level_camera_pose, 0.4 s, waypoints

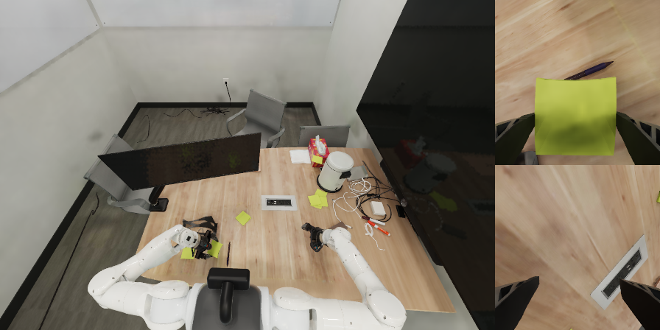R 337 1126 462, -32 82 47, -69 -54 48, 79. L -200 1148 380, 47 88 4, -37 24 -90, 74. Camera 1246, -1 76 65, 100 1 0
R584781365468582547431446548079 L450787345547588504463524410074

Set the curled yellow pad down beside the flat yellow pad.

R609788372498594533439473574080 L443796346519598497453506412033
